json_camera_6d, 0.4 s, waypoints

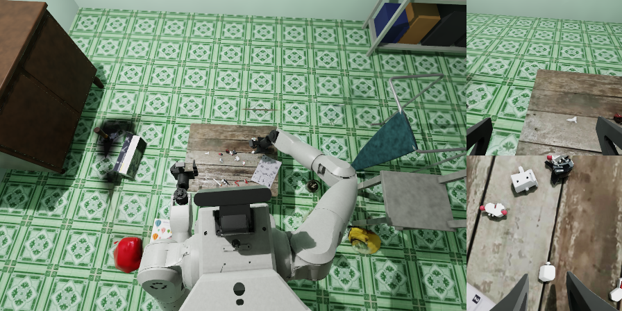R 139 -34 1438, -53 36 77, -14 -93 34, 34. L -255 37 1196, -4 -76 65, 100 -5 0, 89. Camera 1391, -1 -34 -94
{"right": {"position": [0.139, -0.034, 1.438], "rotation": [-0.839, -0.075, -0.538, -0.139, -0.928, 0.345], "gripper": 0.034}, "left": {"position": [-0.255, 0.037, 1.196], "rotation": [-0.031, -0.647, -0.762, 0.999, -0.050, 0.002], "gripper": 0.089}}

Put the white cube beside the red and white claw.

{"right": {"position": [0.134, -0.017, 1.474], "rotation": [-0.846, -0.165, -0.507, -0.030, -0.935, 0.354], "gripper": 0.035}, "left": {"position": [-0.255, 0.037, 1.196], "rotation": [-0.031, -0.647, -0.762, 0.999, -0.050, 0.001], "gripper": 0.089}}
